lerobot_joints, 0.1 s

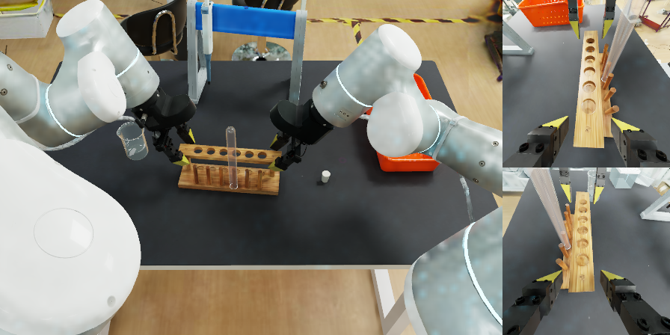R joints -66 70 -26 102 -91 32 36, 699 -43 85, 5 53 -85, 99 -10 0, 60. L joints 120 51 38 107 23 64 13, 721 163 81, -5 -42 -91, -99 11 0, 59. Camera 62 16 836, 63 0 -78, -1 -100 0
{"right_j1.pos": -66.0, "right_j2.pos": 69.8, "right_j3.pos": -25.6, "right_j4.pos": 101.6, "right_j5.pos": -90.9, "right_j6.pos": 32.1, "right_j7.pos": 36.1, "right_grip.pos": 71, "left_j1.pos": 119.9, "left_j2.pos": 50.7, "left_j3.pos": 37.6, "left_j4.pos": 107.5, "left_j5.pos": 23.5, "left_j6.pos": 64.5, "left_j7.pos": 12.6, "left_grip.pos": 70}

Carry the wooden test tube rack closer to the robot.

{"right_j1.pos": -67.5, "right_j2.pos": 70.2, "right_j3.pos": -24.0, "right_j4.pos": 103.1, "right_j5.pos": -90.3, "right_j6.pos": 31.4, "right_j7.pos": 36.8, "right_grip.pos": 76, "left_j1.pos": 121.6, "left_j2.pos": 52.5, "left_j3.pos": 35.7, "left_j4.pos": 108.1, "left_j5.pos": 23.5, "left_j6.pos": 62.6, "left_j7.pos": 12.2, "left_grip.pos": 76}
